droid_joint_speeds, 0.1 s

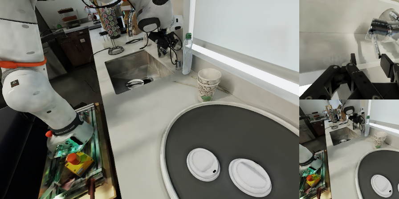R joints 15 24 3 -105 49 156 -38, 711 260 126, 39 48 -79, -32 87 37, 45. Camera 276 -495 435, 20 71 -67, 91 -39 -15

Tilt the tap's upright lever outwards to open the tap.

[-0.02, -0.52, -0.09, -0.38, -0.07, -0.18, 0.06, 0.04]
